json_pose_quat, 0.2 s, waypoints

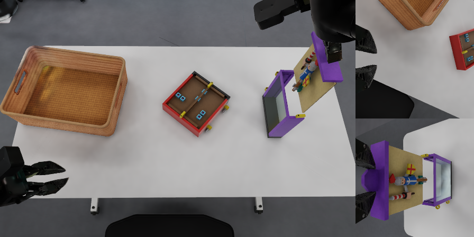R 531 -364 386, 0 -50 -86, 100 1 0, 40. L 267 296 160, 29 -49 -82, -86 -52 0, 21. Camera 146 -6 872, 39 -1 -92, 2 -100 2
{"right": {"position": [0.531, -0.364, 0.386], "rotation": [0.185, 0.680, 0.685, -0.184], "gripper": 0.040}, "left": {"position": [0.267, 0.296, 0.160], "rotation": [0.148, 0.831, -0.468, 0.261], "gripper": 0.021}}

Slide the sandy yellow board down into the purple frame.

{"right": {"position": [0.534, -0.364, 0.379], "rotation": [0.184, 0.685, 0.681, -0.183], "gripper": 0.000}}
